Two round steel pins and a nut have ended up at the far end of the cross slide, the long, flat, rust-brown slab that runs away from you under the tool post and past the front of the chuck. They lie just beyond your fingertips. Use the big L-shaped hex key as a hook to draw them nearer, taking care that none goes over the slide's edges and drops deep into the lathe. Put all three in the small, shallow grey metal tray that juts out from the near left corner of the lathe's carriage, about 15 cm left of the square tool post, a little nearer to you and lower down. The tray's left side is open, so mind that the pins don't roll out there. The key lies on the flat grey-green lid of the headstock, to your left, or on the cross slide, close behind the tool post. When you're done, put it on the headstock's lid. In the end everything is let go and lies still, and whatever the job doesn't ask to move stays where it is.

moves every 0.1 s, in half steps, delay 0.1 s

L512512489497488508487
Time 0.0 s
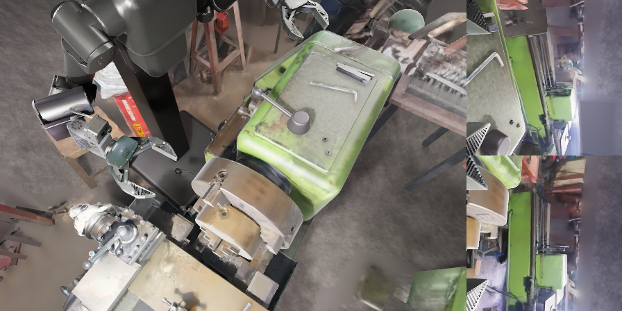C564 R463668312588524460458502409103e368691400 L570671438553529420417501444103e469694510

L525524480495476518488
L525520467493474519478
L526514463495474518483e560526426
L526514460497476521478e573520416
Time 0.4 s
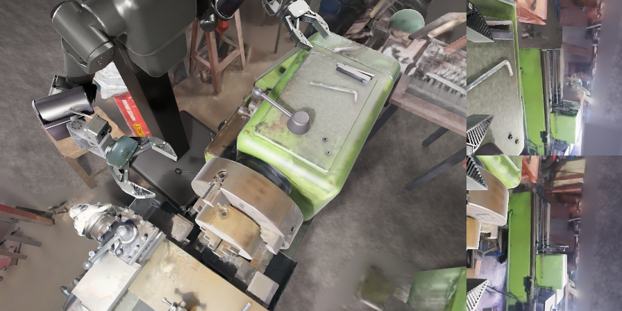C564 R463668312588524460458502409103e368691400 L575678436562536430429489431086e475698501

L530514465502476520485
L533510465503476519479
L538526477510470526485
L540532475515468532478e615478497
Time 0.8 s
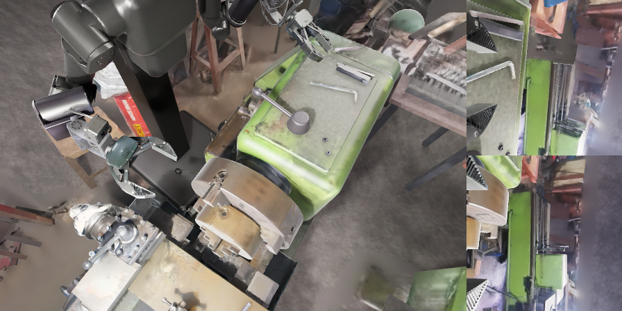C564 R463668312588524460458502409103e368691400 L579681429567543440441482421063e487699492

L540536470518466538484e624468510
L539544468524466543485e636456521
L537556470530468549492e654428556
L536564474537472550500e685374606
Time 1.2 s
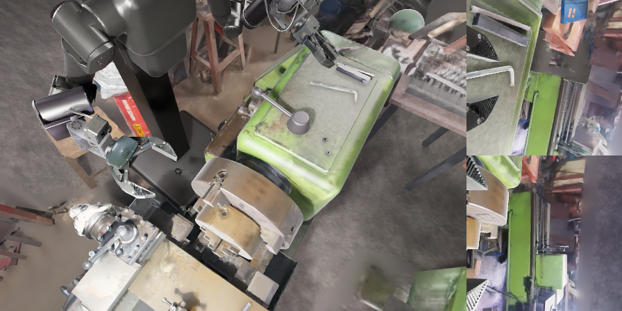C564 R463668312588524460458502409103e368691400 L585684423568555452456478413043e503694495

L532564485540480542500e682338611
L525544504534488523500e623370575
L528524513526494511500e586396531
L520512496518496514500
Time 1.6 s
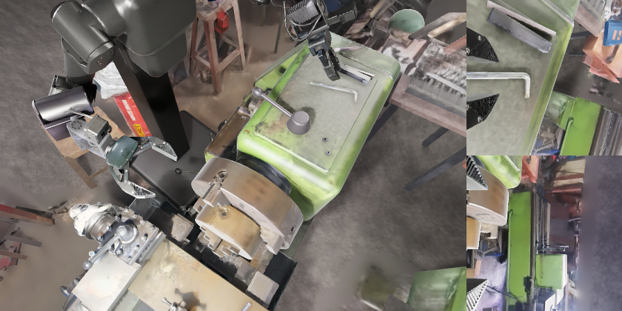C564 R463668312588524460458502409103e368691400 L589693419556578472472486405040e529673509

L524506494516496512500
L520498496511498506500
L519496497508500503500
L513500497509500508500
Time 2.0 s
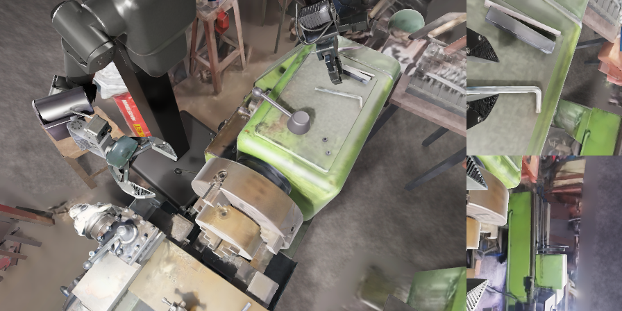C564 R463668312588524460458502409103e368691400 L591696418549585480474492404040e539661507

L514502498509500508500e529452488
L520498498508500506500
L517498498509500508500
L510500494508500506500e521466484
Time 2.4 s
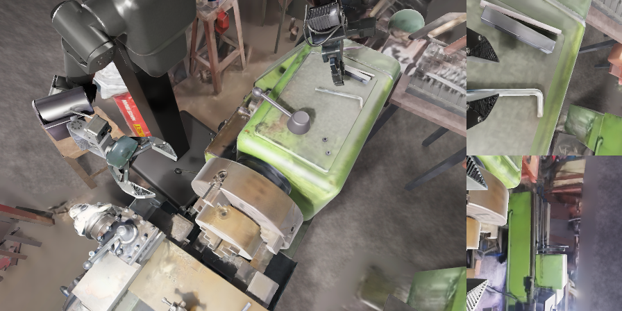C564 R463668312588524460458502409103e368691400 L593697417543589486474497404040e544654505

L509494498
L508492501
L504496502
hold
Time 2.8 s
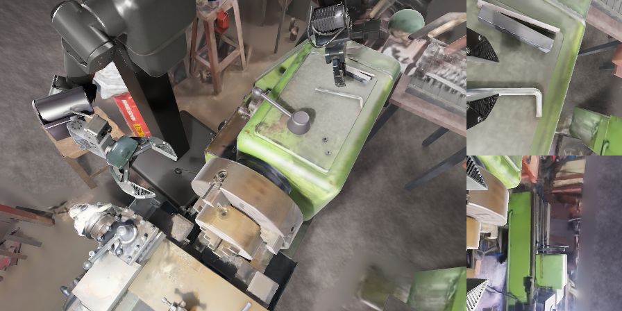C564 R463668312588524460458502409103e368691400 L594697417541590488474499404040e546651503

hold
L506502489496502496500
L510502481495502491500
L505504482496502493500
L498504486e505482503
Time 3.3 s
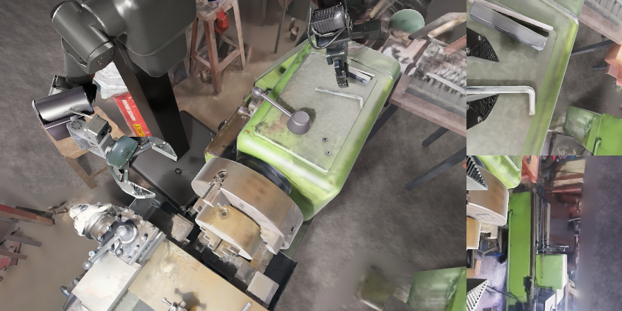C564 R463668312588524460458502409103e368691400 L596696415545588486473498404040e546650503

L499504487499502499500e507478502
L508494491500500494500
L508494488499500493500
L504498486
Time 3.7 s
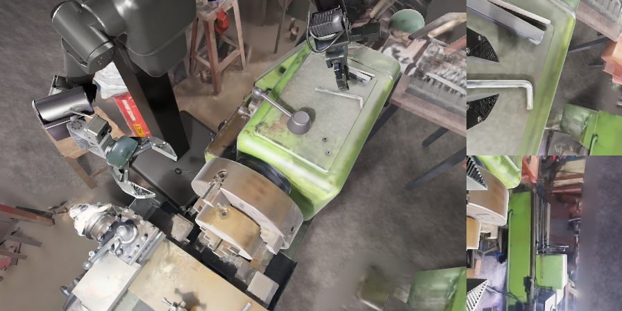C564 R463668312588524460458502409103e368691400 L597697412547587485473498404040e547648502

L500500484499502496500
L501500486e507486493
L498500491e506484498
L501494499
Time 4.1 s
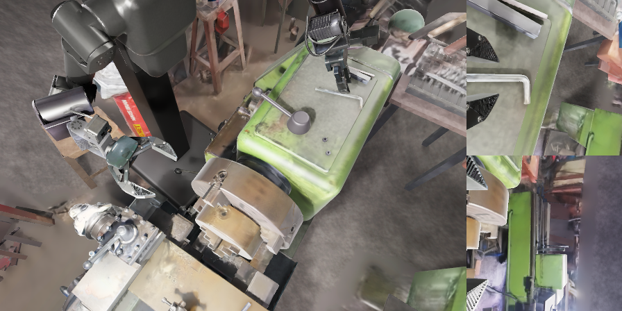C564 R463668312588524460458502409103e368691400 L597698410549586484472498404040e548648501

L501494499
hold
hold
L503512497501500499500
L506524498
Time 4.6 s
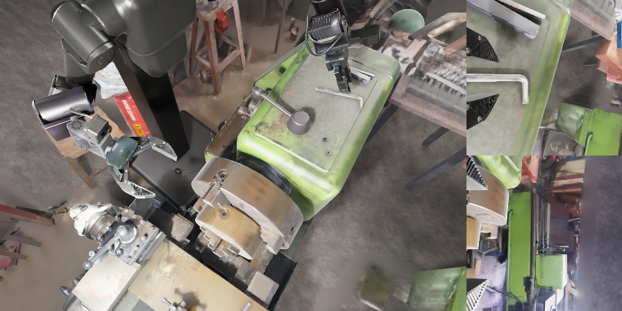C564 R463668312588524460458502409103e368690399 L598697410550585484472498404040e548647501

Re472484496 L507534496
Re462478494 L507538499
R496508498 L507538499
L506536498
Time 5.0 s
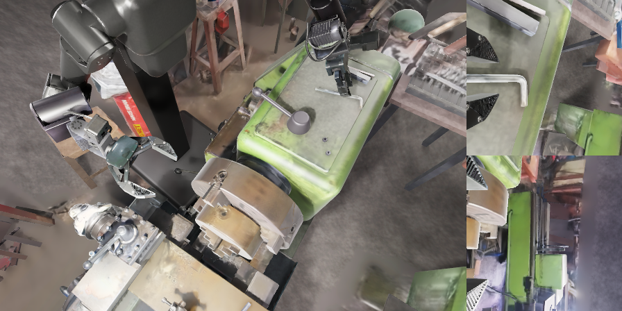C564 R463668312588524460458502409103e364688399 L600702409550585484472499404040e548649500

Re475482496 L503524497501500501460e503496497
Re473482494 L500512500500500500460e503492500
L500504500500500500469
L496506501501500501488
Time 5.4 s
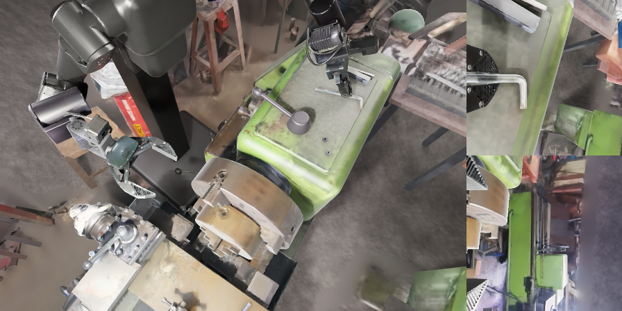C564 R463668312588524460458502409103e362687399 L601705409551585484472498404011e548648500

L497506503501500501489
L497506503501500501489
L496478493496502504490
L495448483490504506490
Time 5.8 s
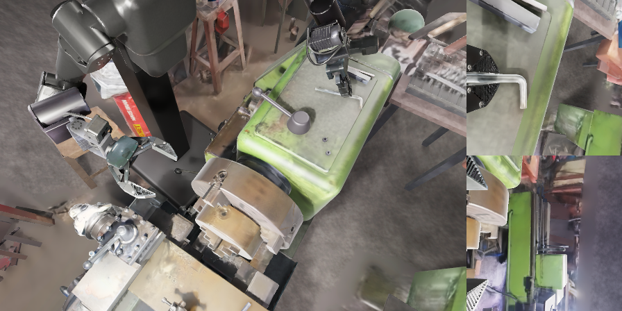C564 R463668312588524460458502409103e361686398 L600705409549585484472498404011e548648500

Re473480494 L506450486491502502490
Re466474492 L512456468481502503490
R497506500 L502466451470506511490
L502460442467506514490
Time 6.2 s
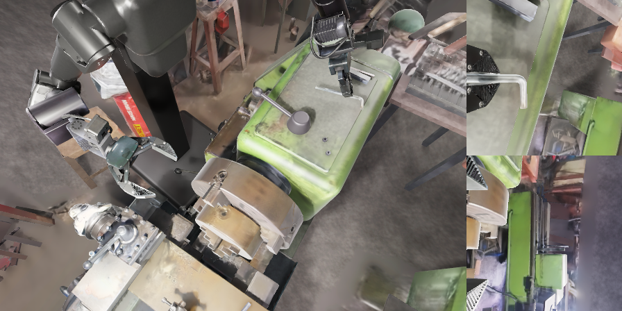C564 R463668312588524460458502409103e358684398 L599699403543586473469486406011e548646500

L502462445468504515490
Re466472492 L495464440469502514490
Re461466492 L490464437469502514490
R496508501 L484470434474500515490
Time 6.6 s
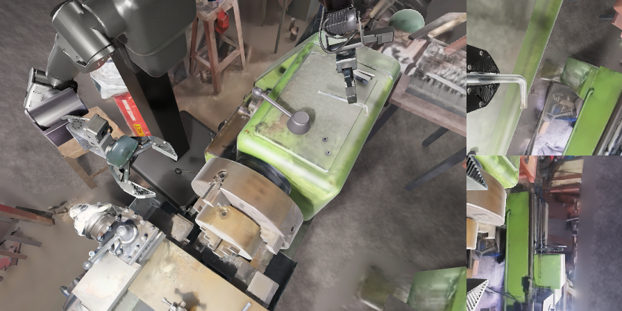C564 R463668312589523460458502409103e356682397 L597693391532582453468462413011e549646499

L485472435475498514490
L478472434477498513490
Re472474493 L477474438479498513490
R524500503494494502489e469472468 L474476435481496512490
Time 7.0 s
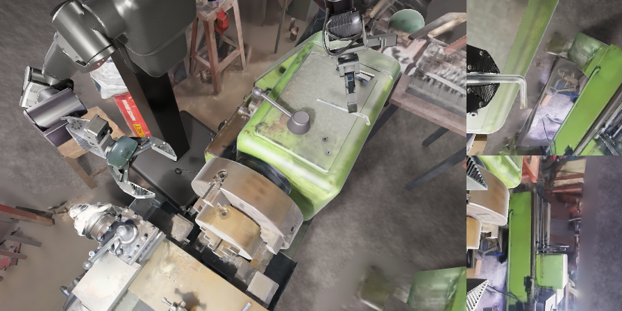C564 R463668312588523460458502409103e353680396 L593689378524576440474446420011e549649495

R542510505488490508489 L474478435482494513490
R555506510485486508481 L466480434482496513490
R556502512485486508486 L467478436484494512490e491536460
R557502510485486508481 L464482438487494512490e488540457
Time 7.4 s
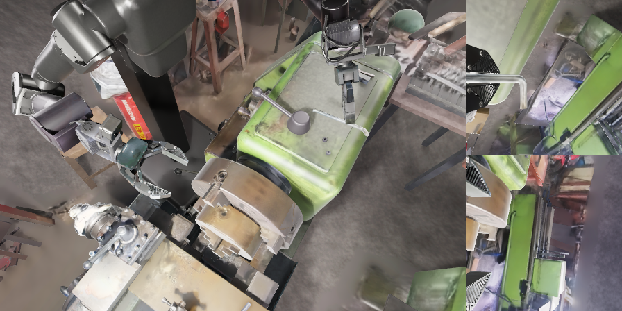C564 R470670313590525463464492407088e350677388 L587686366520571433483435426011e548653488

R557502510487486506486 L457484437487494512490
R557502510486488505480 L458486438488492511490
R556502512486488505486 L457484439488492511490
R557504513487486506481e507476430 L454488439488492511490
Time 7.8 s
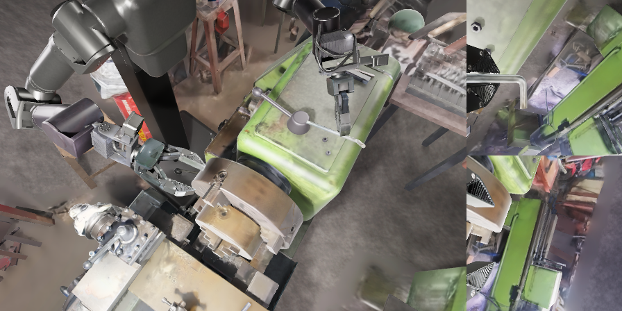C564 R481671314591527468473480406067e352675375 L580685354519567429493428431011e546660480

R556504509485486508486e510474427 L455490441489492512490
R555504510484486506484 L451494442491494511490
R556504512484486506490 L454494442491492511490e472534447
R556506512485486508490 L450496443491492511490e468536446
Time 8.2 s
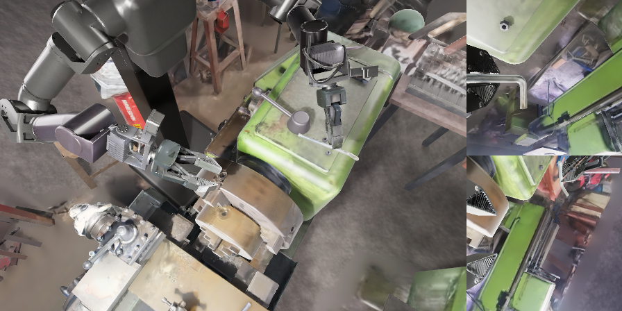C564 R492672315592529473483468407048e355671362 L571684343518564426502424435011e543665471

R555504510485486508494 L450496443489490512490
R555502510487488509500 L452498446489490512490
R556502509487488509500 L449500446491492511490
R556500512485484508500 L451504447490492509490
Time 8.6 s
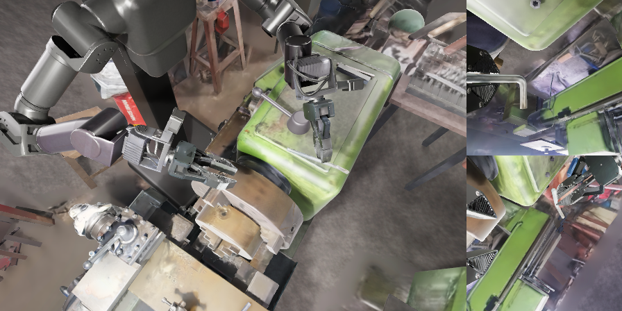C564 R502674317592533478494458410041e361667349 L562685332519561423513421440011e536671461

R553502509487484509500 L449504446490490509490
R553504506488488508500 L449508449488490511490
R552502502490492506500 L449504449487492509490
R534502505496494504500 L471504470493496507490
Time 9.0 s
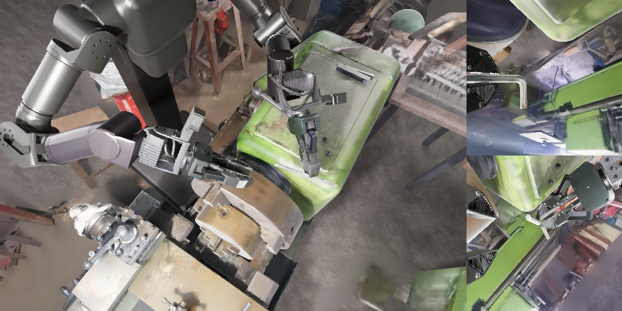C564 R512675318591538483505450414041e370663339 L552686322520557420522418447011e530675453

R527500503 L475504474494496505490
R527508500 L480502475493494504490
R525510502500498500500 L472504474493496504490
R520506501 L481502479493496504490
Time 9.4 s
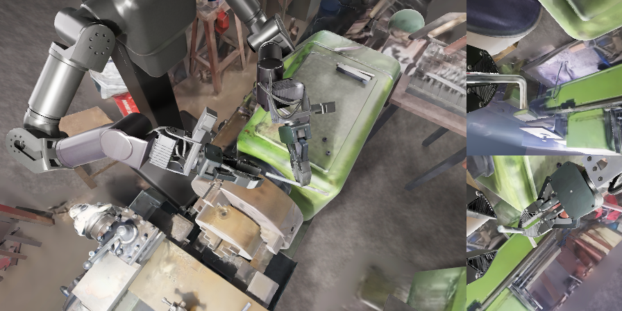C564 R518676318591539484507448415041e376664336 L546688316521554418526417452011e525677448

R518506500 L492498488e509490495
R518508500 L500496497e520484501
R514508501 L510488502
R511506501 L510484499
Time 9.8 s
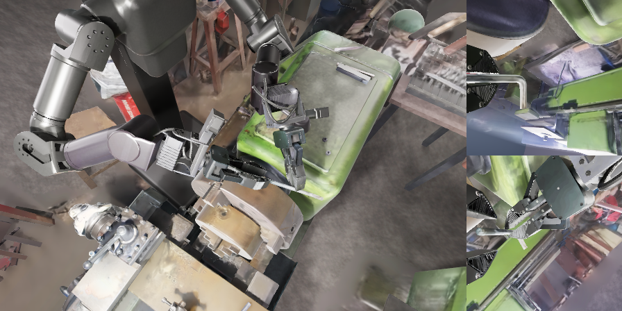C564 R522677318591539484508448415041e380665335 L543690314520553418529416453011e525676447

R511508501 L507488499
R513508499 L507488499
R511508501 L506490500e517484501
R507504502 L506494500e521482503
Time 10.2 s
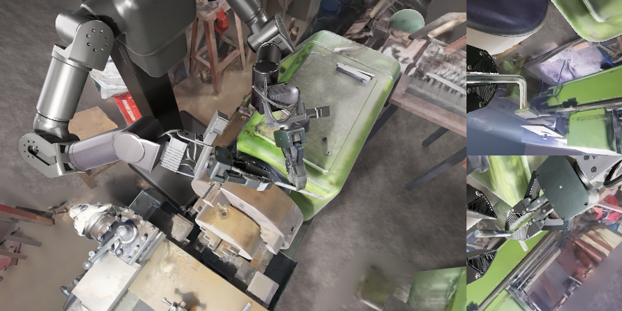C564 R524679317591539484508448415041e382666335 L544689314521552417529416454011e525676447

R501502501 L503496500
hold
hold
hold
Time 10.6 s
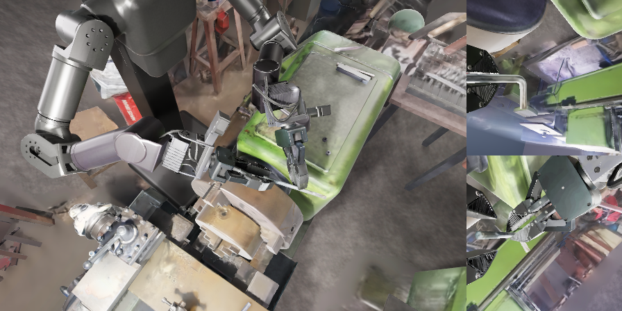C564 R525679317591539485508448415041e383667335 L545688314521552417528416454011e527674448

hold
hold
hold
hold
